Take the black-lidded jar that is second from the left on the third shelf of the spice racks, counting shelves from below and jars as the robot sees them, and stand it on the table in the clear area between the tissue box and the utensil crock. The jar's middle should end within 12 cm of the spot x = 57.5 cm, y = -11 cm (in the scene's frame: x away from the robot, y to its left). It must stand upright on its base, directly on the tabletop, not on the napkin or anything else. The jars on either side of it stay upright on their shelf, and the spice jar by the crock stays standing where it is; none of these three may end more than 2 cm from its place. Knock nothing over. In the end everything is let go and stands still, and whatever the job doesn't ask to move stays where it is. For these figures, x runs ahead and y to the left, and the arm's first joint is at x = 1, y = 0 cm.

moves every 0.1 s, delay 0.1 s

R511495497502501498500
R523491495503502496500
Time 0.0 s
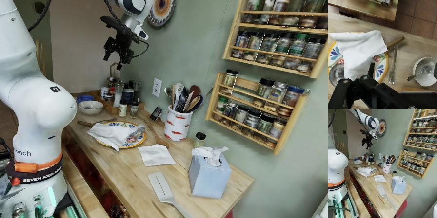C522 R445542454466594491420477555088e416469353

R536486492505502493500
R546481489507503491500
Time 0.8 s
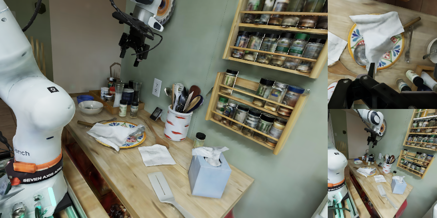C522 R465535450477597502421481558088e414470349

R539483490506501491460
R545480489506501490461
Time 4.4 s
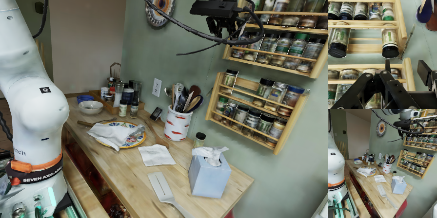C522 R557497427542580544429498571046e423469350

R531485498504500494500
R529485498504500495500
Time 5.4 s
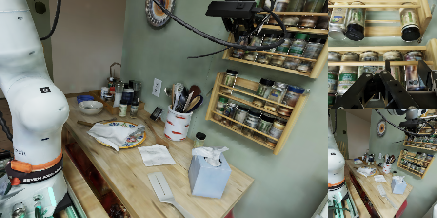C522 R572492424550573547432500573046e428469354

R511493502502499498500
R509494502
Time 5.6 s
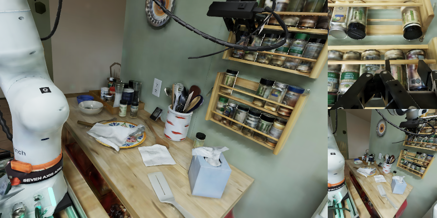C522 R572491423551572547432500573046e429469354

R507494502
R507494502
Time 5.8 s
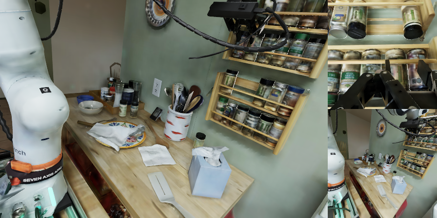C522 R573491423551572547432500573046e429469354

R506494502
R506495502
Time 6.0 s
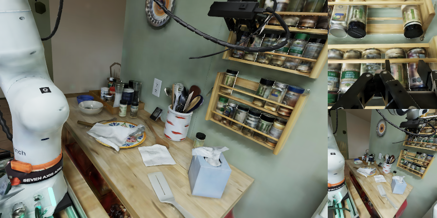C522 R573491424551572548432500573046e429469355

R504497502
R502498502
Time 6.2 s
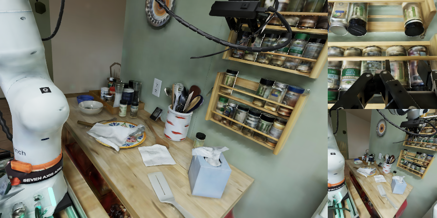C522 R574490424551571549431500573046e430469355

R501499501
hold
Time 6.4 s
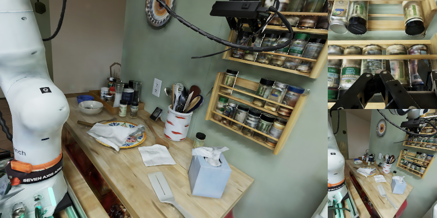C522 R575490424551571549431500572046e430469355

hold
hold
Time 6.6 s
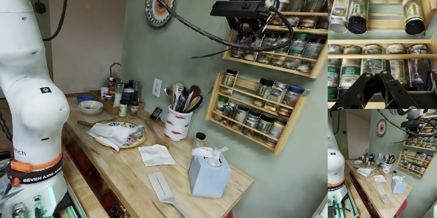C522 R575490424551571549431500572046e431469355

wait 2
R507500507
R514500514
R516500514
R519501516
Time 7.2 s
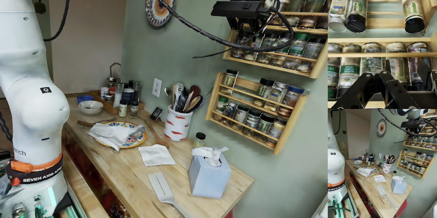C522 R576489426551570549431500572046e432469357

R519501515
R518500513
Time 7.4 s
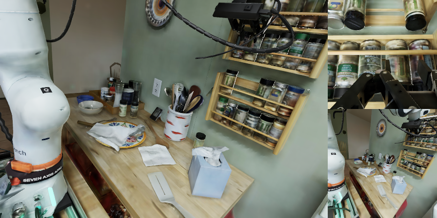C522 R578490428551570549431500572046e434469358

R515499510
R512499508
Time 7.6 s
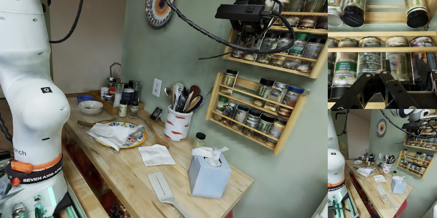C522 R580490430551570549431500572046e436469361

R510499507
R509499506
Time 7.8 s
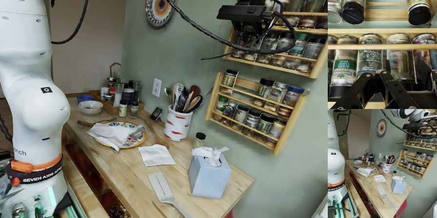C522 R582490431552570549431500572046e438470362

R507499505
R507500505
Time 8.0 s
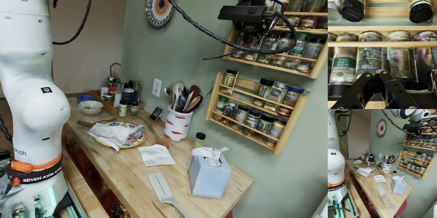C522 R583489433552570549431500573046e439470364

R506500505
R504501504
